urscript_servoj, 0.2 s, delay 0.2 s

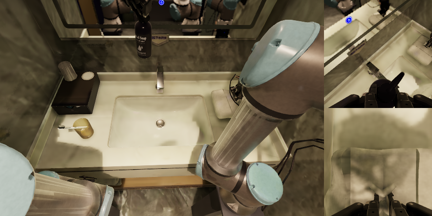R joints 61 -85 124 -132 -94 -31, 451 -457 82, 1 -7 -100, -3 100 -7, 17. L joints -103 -84 -80 -84 77 -151, 464 32 498, 31 -30 -90, -71 -71 0, 28. Camera -111 -1 763, 60 -5 -80, -4 -100 3
servoj([1.0631, -1.4776, 2.1676, -2.2974, -1.6330, -0.5342]) # right
rq_move(207) # right
servoj([-1.7989, -1.4625, -1.3994, -1.4608, 1.3431, -2.6268]) # left
rq_move(173) # left

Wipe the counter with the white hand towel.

servoj([1.0228, -1.5570, 2.2558, -2.3060, -1.6305, -0.5746]) # right
rq_move(254) # right
rq_move(254) # left
